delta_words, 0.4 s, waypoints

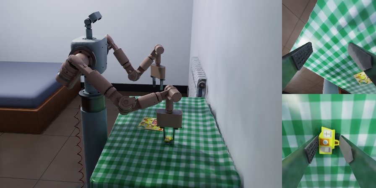R 170 834 1524, 4 99 15, 98 -1 -20, 47. L 138 743 2200, 2 100 2, 60 0 -80, 82. Camera 869, 0 34 94, 100 0 0

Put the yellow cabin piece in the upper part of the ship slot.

R up 10 tipaway 0 close 5 L right 1 tipaway 0 close 1
